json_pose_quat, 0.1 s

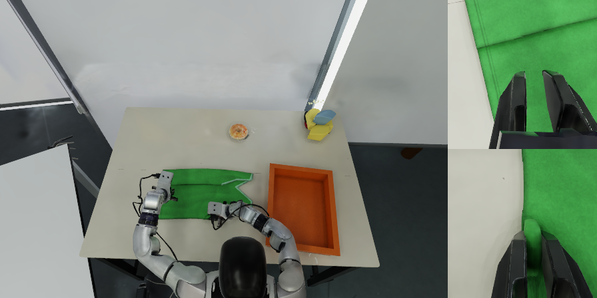R 296 122 13, 0 74 -67, 100 0 1, 12. L 374 290 93, 56 -12 -82, -19 -98 1, 15. Camera -82 47 1122, 55 2 -84, 5 -100 0
{"right": {"position": [0.296, 0.122, 0.013], "rotation": [0.284, -0.645, -0.648, -0.288], "gripper": 0.012}, "left": {"position": [0.374, 0.290, 0.093], "rotation": [0.033, 0.949, -0.091, 0.299], "gripper": 0.015}}

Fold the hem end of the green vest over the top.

{"right": {"position": [0.258, 0.133, 0.030], "rotation": [0.279, -0.665, -0.629, -0.291], "gripper": 0.000}, "left": {"rotation": [0.034, 0.949, -0.091, 0.299], "gripper": 0.014}}
